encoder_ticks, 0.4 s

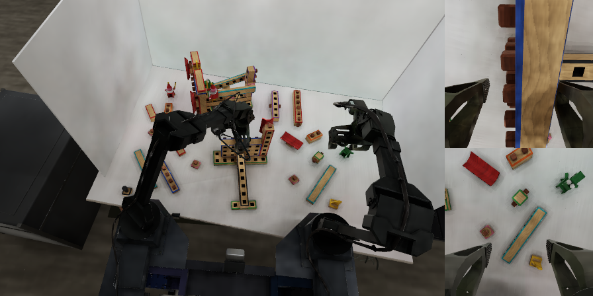R joints -16 -20 37 7 62 -18, 278 -339 231, 19 3 -98, 0 -100 -4, 66. L joints -39 33 -1 0 59 -137, 360 -5 79, -1 1 -100, -99 -12 0, 66. Camera -197 31 996, 50 3 -87, 7 -100 1
1865,1824,2467,2122,2752,1838,66,1599,2418,2036,2044,2715,491,66

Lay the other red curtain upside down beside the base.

1886,1890,2437,2148,2719,1758,68,1605,2382,2018,2043,2751,497,67
